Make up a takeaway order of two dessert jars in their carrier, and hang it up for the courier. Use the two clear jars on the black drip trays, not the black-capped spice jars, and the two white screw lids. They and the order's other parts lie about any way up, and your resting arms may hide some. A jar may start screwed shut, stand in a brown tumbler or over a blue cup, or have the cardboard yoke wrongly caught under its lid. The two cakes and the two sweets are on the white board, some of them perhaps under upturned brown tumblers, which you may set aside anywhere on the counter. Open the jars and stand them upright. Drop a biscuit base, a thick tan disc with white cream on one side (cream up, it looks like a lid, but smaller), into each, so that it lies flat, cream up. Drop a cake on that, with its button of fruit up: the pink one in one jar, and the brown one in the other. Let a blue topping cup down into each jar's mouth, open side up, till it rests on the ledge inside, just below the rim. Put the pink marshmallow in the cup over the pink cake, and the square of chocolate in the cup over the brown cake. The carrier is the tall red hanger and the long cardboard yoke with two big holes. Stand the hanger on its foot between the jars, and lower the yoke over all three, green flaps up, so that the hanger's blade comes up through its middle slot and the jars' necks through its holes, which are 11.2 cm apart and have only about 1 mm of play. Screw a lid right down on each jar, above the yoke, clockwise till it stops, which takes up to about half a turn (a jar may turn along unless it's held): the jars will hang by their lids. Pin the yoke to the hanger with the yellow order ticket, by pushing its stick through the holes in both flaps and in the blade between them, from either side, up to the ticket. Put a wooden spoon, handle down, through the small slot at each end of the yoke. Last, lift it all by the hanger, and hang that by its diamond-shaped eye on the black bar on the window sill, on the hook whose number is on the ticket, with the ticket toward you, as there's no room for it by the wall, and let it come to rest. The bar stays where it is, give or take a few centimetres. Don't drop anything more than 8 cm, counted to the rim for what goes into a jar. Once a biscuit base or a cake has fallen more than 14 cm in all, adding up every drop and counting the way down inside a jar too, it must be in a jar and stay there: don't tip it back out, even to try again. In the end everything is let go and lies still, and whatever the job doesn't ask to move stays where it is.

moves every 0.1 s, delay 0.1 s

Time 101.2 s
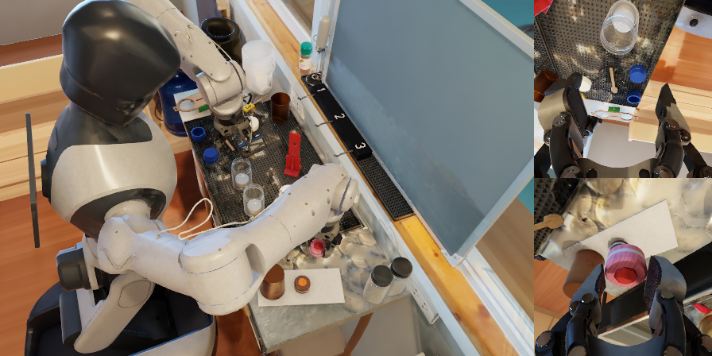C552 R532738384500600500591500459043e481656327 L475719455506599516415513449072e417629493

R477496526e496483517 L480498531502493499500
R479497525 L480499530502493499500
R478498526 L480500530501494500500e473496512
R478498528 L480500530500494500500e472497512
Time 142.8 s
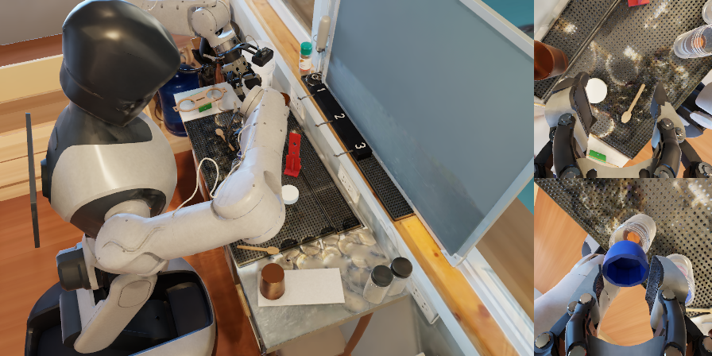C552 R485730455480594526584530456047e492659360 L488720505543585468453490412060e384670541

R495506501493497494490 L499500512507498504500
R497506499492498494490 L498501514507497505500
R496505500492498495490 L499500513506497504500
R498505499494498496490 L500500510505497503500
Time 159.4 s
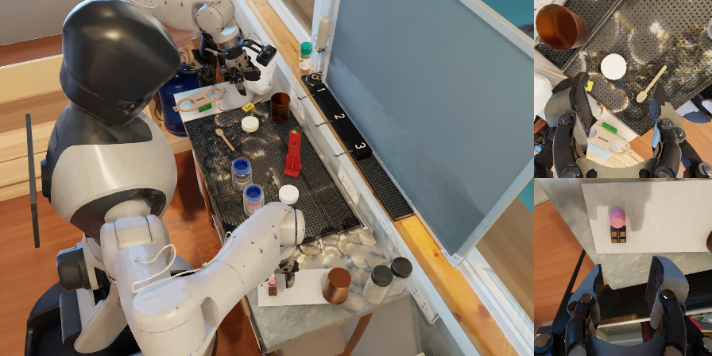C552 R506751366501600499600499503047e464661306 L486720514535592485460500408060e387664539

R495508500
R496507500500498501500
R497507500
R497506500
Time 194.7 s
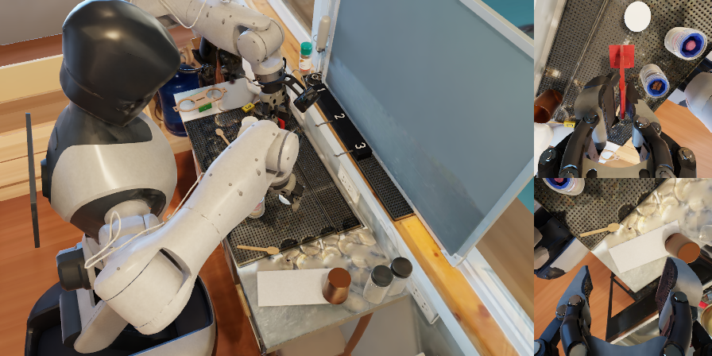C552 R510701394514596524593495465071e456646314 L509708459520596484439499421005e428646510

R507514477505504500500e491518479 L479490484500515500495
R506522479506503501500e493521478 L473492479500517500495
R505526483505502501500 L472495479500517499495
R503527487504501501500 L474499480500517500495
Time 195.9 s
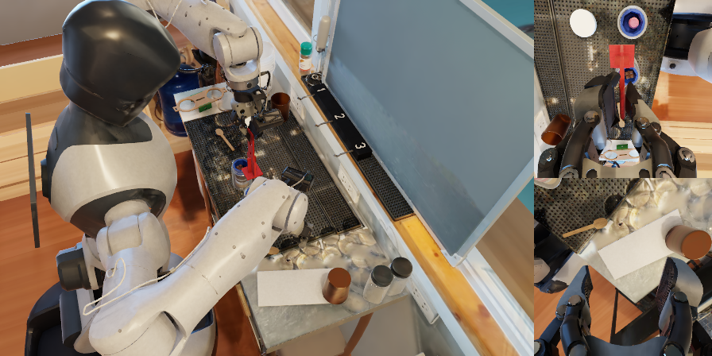C552 R514717381516593533591499458071e453660301 L489706445511596476410499457005e422640509

Re497493503 L495499495500503500495e494492494
Re496492503 L495500496500503500495
L495501496500503500495
L495501496500503500495
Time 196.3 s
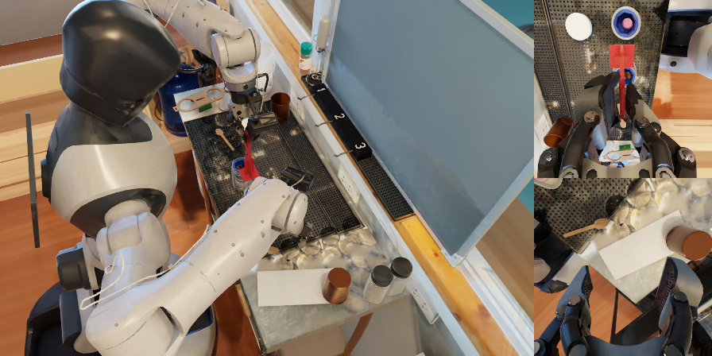C552 R514717381515593533591500458071e452658302 L487706444509596475408499461005e421639508

L496500496
L497500497
L499499498e497496497
L499499498e497496497
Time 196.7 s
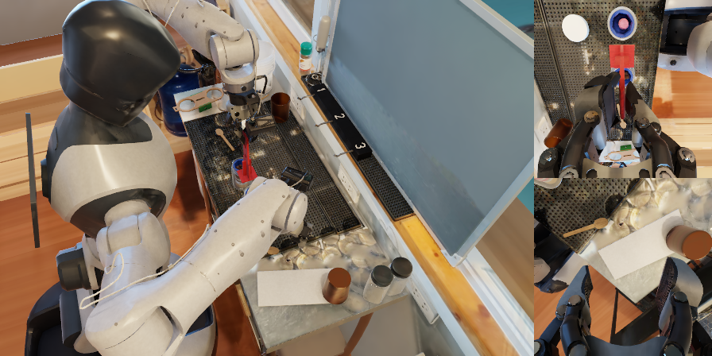C552 R514717381515593533591500458071e452658302 L486706443509596475407499463005e421639508

hold
hold
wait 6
L500505499
L500510499
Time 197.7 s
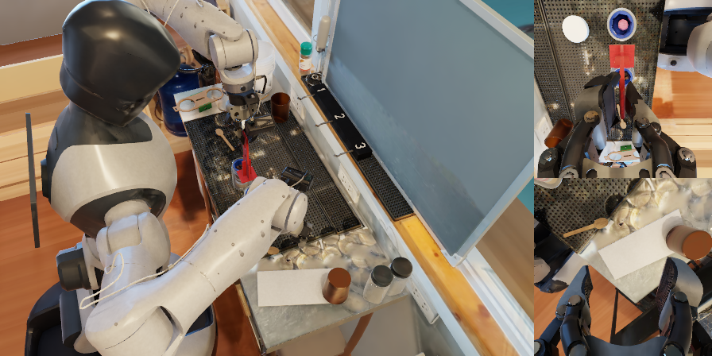C552 R514717381515593533591500458071e452658302 L486706442509596475407499463005e420638508

L500512500
L500511501
L500512501
L500514501
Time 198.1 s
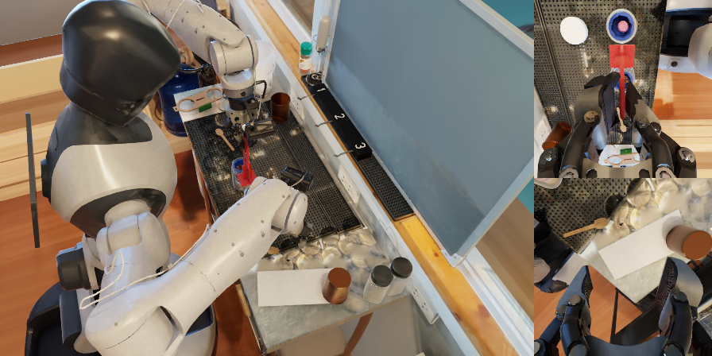C552 R514717381515593533591500458071e452658302 L486710442509596475407499463005e421639508

L499515501
L499515501
L500516501
L500517501
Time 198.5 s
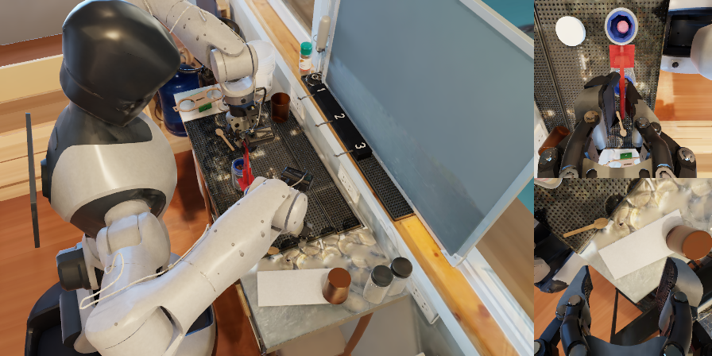C552 R514717381515593533591500458071e452658302 L486715442509596475407500463005e422640508

L499518501
L499520501
L500520501
L499519501
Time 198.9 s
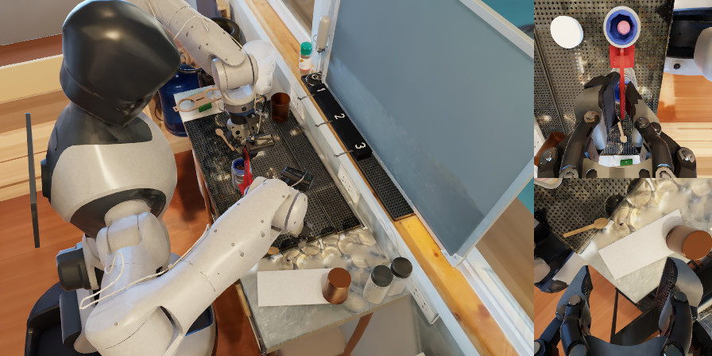C552 R514717381515593533591500458071e452658302 L486722442510596475407500463005e424642509

L499513500
L499510500
L500510500
L500510501e505507504
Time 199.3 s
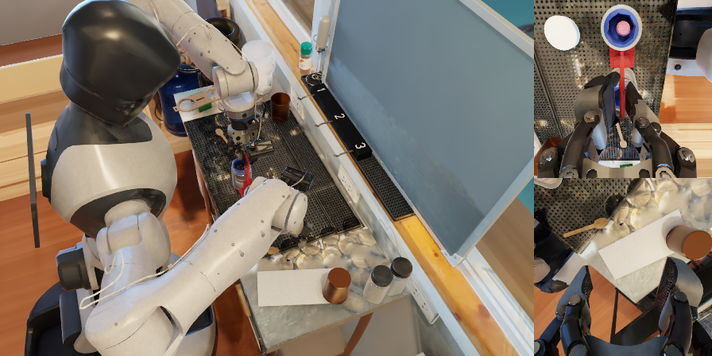C552 R514717381515593533591500458071e452658302 L486727442509596475407499463005e426643509

L499508501e504507504
L499504500
L500504500
L501504500
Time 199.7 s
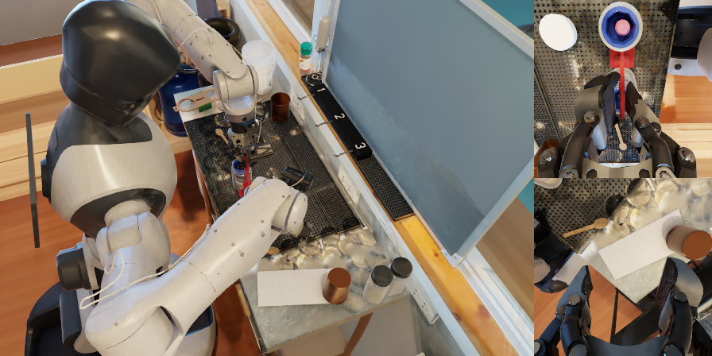C552 R514717381515593533591500458071e452658302 L486730442509596475407499463005e427645510

L500506500
L500506501
L499505501
L500503501500500500514
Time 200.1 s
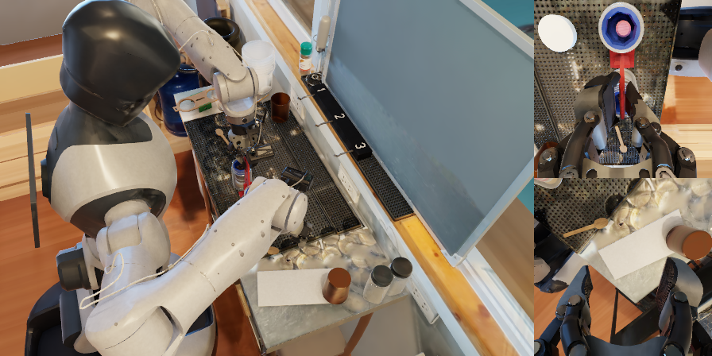C552 R514717381515593533591500458071e452658302 L486731442509596475407499463005e428645510

L500502500500500500514
L500501500500500500511
hold
hold
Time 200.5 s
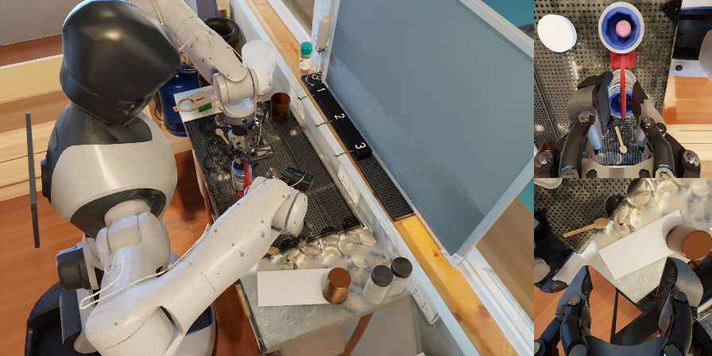C552 R514717381515593533591500458071e452658302 L486732442509596475407499463017e427645510

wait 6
L499484503
L498468506
L499455515499495499517
L497452522499492498517
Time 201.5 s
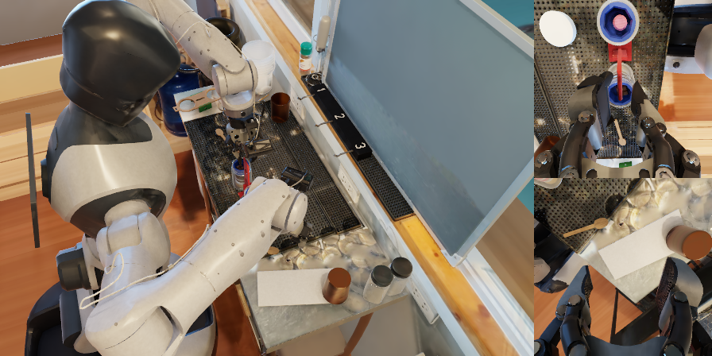C552 R514717381515593533591500458071e452658302 L484725444508597475407498463021e424643512

L495451529500488497536
L492451532500486497527
L490454536499485497540e461498518
L489457538499484497529e462500516
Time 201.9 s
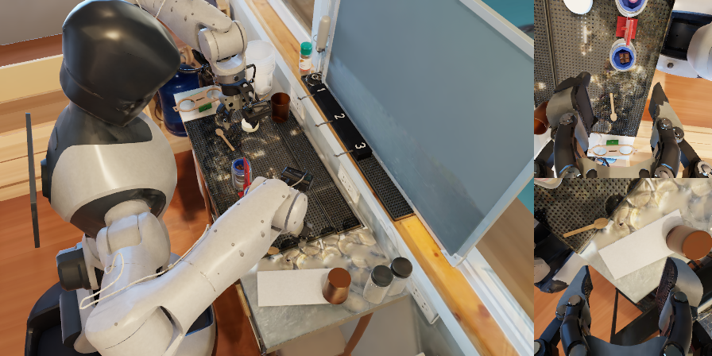C552 R514717381515593533591500458071e452658302 L481706456515596477415500447063e410640517

L489467534499485498533
L491476531500486498519
L494487520500491499510
L493490520499491498500
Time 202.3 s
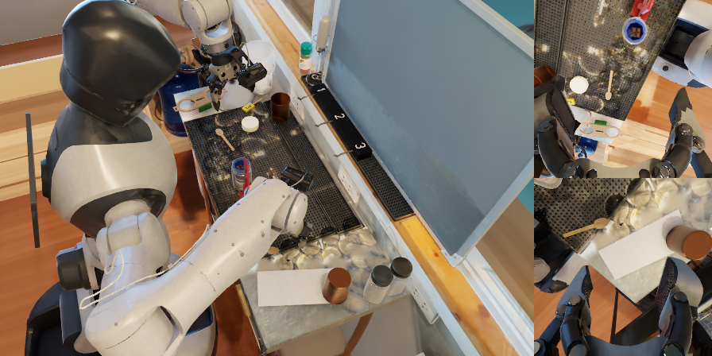C552 R514717381515593533591500458071e452658302 L478694469522596480428502431100e397641522

L490491528499488498500e472500503
L489492534500486498500e469501503
L489494534500485498500
L489497534500485498500
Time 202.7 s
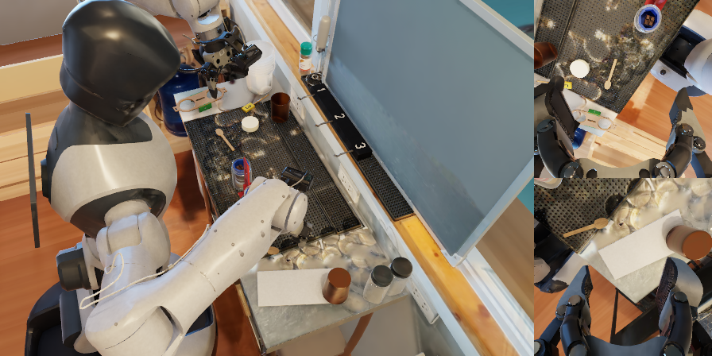C552 R514717381515593533591500458071e452658302 L474691480527595484441503419100e388642525

L489498534499485498500
L488499534499486499500
L488499534499486499500e474508502
L489499534500485498500e474506499
